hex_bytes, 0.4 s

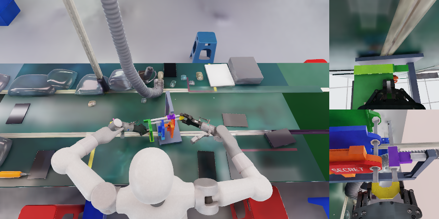R 129 977 580, -90 0 44, 0 -100 -1, 54. L -107 1152 568, 74 65 17, -20 -2 98, 7. Camera 1244, 1 84 55, 100 -2 0

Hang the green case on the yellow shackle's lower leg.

800800800800800800D1A793802881800800800FFF
